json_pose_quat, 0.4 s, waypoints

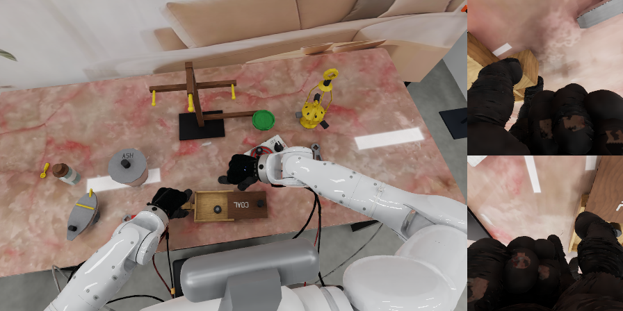R 359 -76 72, -24 25 -94, -64 -77 -5, 33, tips 8 -123 200, 6 -170 199, 8 -122 130, 21 -121 123, 31 -118 111. L 319 89 25, -14 -50 -86, 99 -4 -14, 21, tips -4 125 187, -7 163 190, -1 122 125, 9 123 120, 18 125 100. Camera 78 -32 914, 40 -7 -91, -17 -99 0
{"right": {"position": [0.359, -0.076, 0.072], "rotation": [0.081, -0.928, 0.329, 0.156], "gripper": 0.033, "thumb": [0.008, -0.123, 0.200], "index": [0.006, -0.170, 0.199], "middle": [0.008, -0.122, 0.130], "ring": [0.021, -0.121, 0.123], "little": [0.031, -0.118, 0.111]}, "left": {"position": [0.319, 0.089, 0.025], "rotation": [0.132, 0.682, 0.681, -0.232], "gripper": 0.021, "thumb": [-0.004, 0.125, 0.187], "index": [-0.007, 0.163, 0.190], "middle": [-0.001, 0.122, 0.125], "ring": [0.009, 0.123, 0.120], "little": [0.018, 0.125, 0.100]}}

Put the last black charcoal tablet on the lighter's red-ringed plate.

{"right": {"position": [0.294, -0.014, 0.063], "rotation": [0.108, -0.840, 0.477, 0.235], "gripper": 0.036, "thumb": [0.009, -0.123, 0.200], "index": [0.007, -0.169, 0.199]}, "left": {"position": [0.319, 0.088, 0.025], "gripper": 0.000, "index": [-0.008, 0.163, 0.190]}}
